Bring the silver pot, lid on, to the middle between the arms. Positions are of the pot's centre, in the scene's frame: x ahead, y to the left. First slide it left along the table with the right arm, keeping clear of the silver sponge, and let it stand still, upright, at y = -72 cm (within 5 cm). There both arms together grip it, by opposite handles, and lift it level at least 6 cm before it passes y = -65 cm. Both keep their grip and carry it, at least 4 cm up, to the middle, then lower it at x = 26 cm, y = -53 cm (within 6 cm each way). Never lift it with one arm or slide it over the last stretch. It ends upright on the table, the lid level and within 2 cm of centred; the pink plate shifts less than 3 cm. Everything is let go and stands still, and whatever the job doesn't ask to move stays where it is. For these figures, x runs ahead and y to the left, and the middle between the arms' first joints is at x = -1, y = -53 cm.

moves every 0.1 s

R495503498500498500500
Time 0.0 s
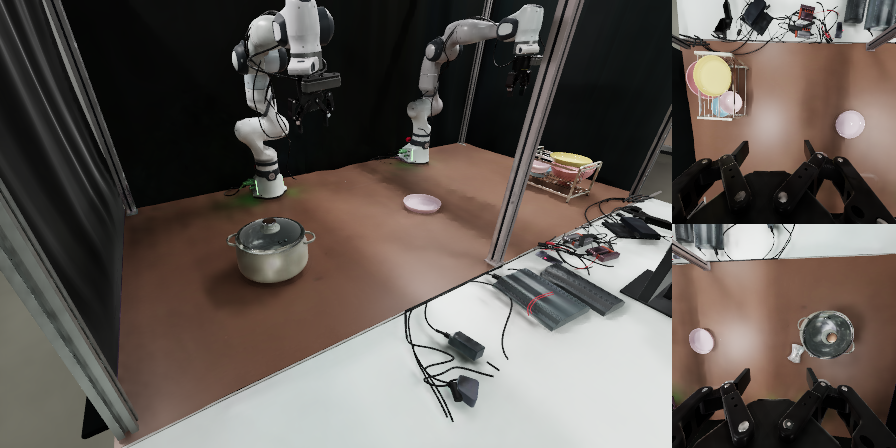C530 R477562513505600508415508448089e420514612 L705558642504600495415501447088e646511748

R490507496499496499500
R478515491498492498500
R467522486497488497500
R453530483496483496500
R444535483496480495500
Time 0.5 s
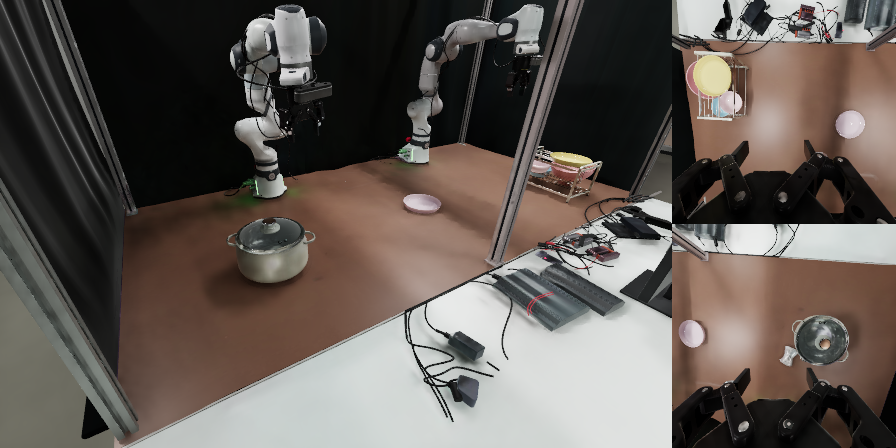C530 R468570507505600507422508438089e418514612 L705558642504600495415501447088e646511748

R438541484495477494500
R436544485495475493500
R437547485495474493500
R438548486495474493500
R441549485494474492500
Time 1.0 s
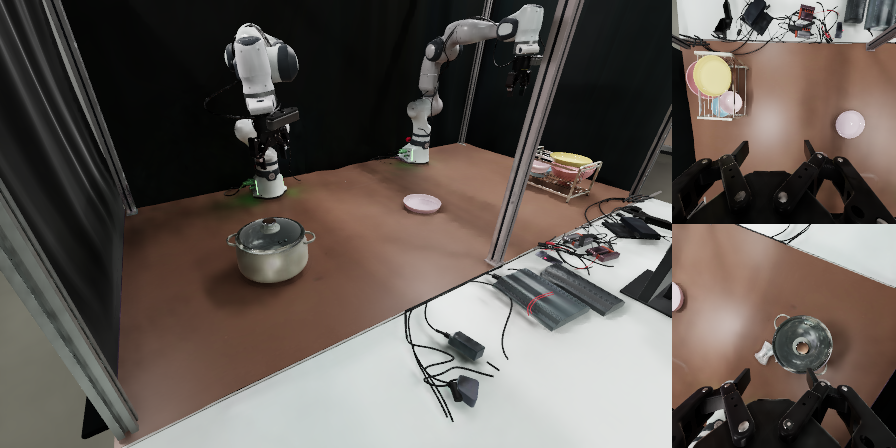C530 R443588498509599505445509417089e412513612 L705558642504600495415501447088e646511748

R442550484494473492500
R444552483494473492500
R446554480494473493500
R449558478494474493500
R450560476494474493500
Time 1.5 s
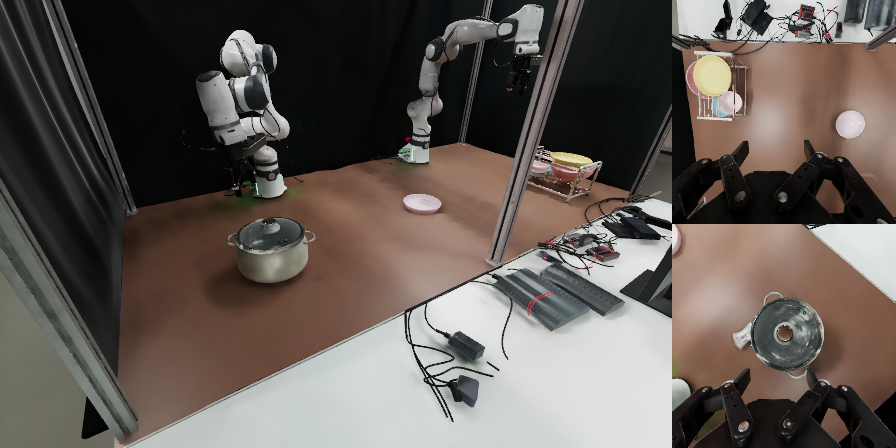C530 R420609492515599503476507403089e408515607 L705558642504600495415501447088e646511748

R456559477494475493500
R460557478494476493500
R468550481495479494500
R474544483495482495500
R482533484496487496500
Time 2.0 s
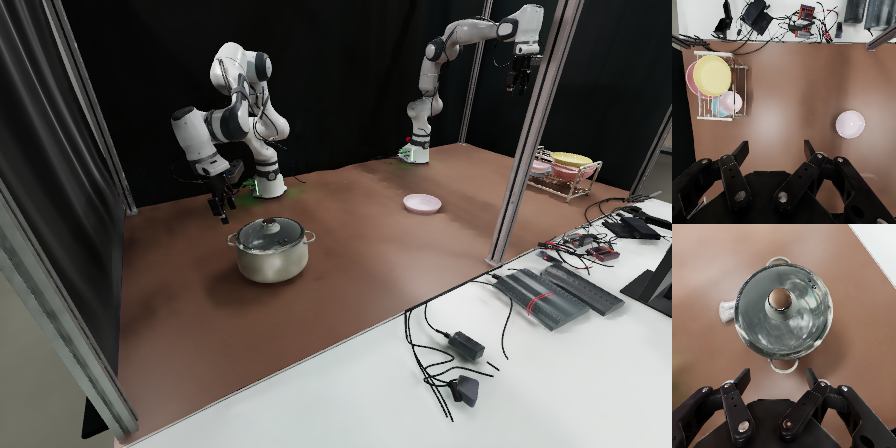C530 R405630487520598504502504400089e405520596 L705558642504600495415501447088e646511748

R488525484496491496500
R493515485497494497500
R496508486497497497500
R499502488497498498500
R500499489497499498500
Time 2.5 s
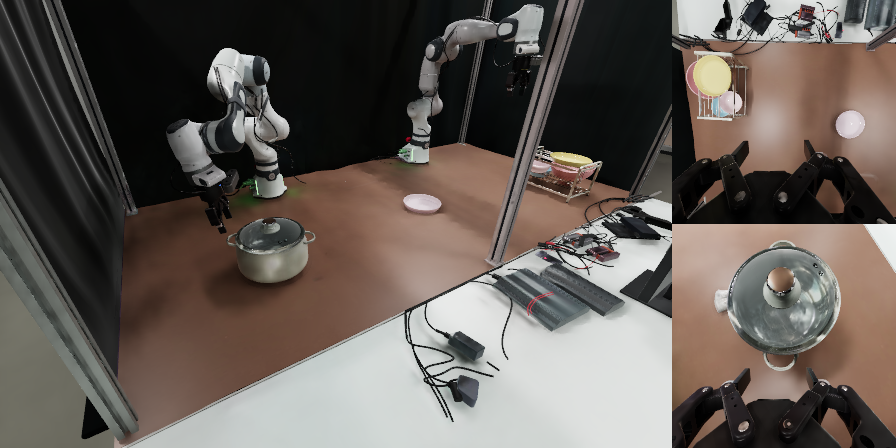C530 R402637486521598504508502400089e404523592 L705558642504600495415501447088e646511748

R501498490498499498500
R501497491498499498500
R501497491
R501498491
R501499492
R501500495
